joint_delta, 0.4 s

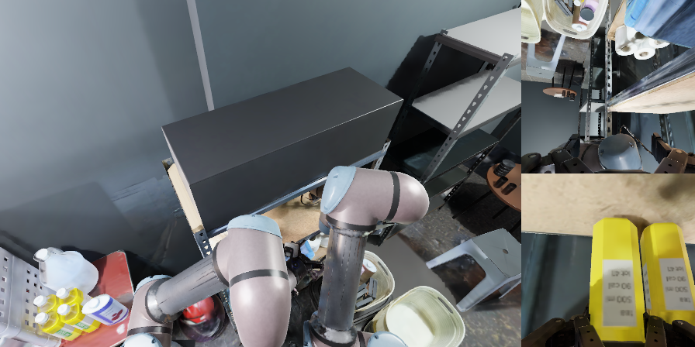R joints 79 -50 117 -218 -47 -19, 695 -117 135, 77 54 -34, -58 82 1, 55. L joints 6 -44 135 -247 -51 -15, 349 -191 82, 69 -65 -31, 69 73 0, 87. Camera -80 -4 989, 66 1 -75, -1 -100 -2

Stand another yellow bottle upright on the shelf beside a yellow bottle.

R504510491497496503461 L500500500500500500501
